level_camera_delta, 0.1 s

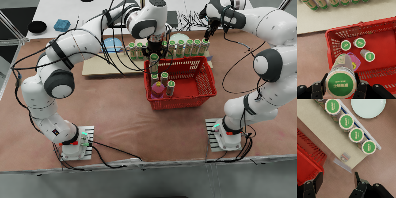R 392 819 858, 0 100 0, 66 0 75, 66. L 16 756 625, -2 100 4, 100 2 -9, 54. Camera 1165, -2 90 44, 100 2 0

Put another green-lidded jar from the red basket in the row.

R500500500500500500499 L467487513496510498460
